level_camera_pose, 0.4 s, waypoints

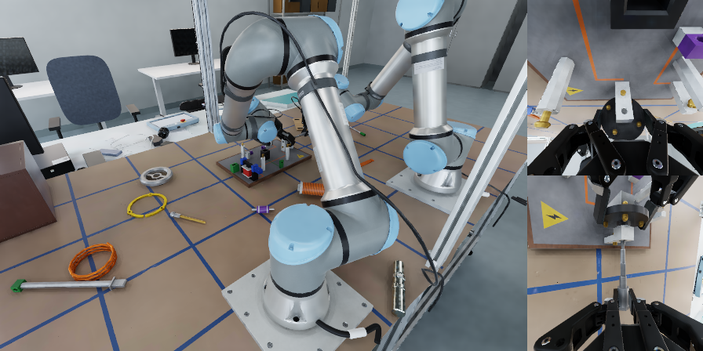R 200 512 1188, -32 87 38, -56 -50 66, 18. L 108 520 1116, 54 70 47, -65 -1 76, 70. Camera 579, -1 54 84, 100 1 0
R550628547468587538444450566018 L527630529554570547435499576070

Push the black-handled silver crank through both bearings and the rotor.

R548628545468587538444450566000 L527630529554570546435499576030
